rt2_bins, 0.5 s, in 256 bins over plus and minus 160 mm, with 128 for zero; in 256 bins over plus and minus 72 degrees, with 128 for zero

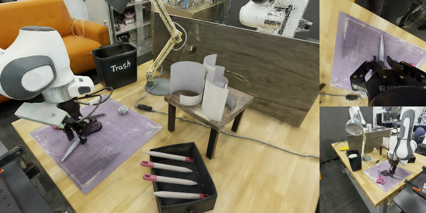R 349 109 21, -3 -1 -100, -37 93 0, 44. Camera 190 -381 486, 61 51 -61, 64 -77 -1

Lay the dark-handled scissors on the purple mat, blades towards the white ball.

0 128 128 128 128 128 128 126
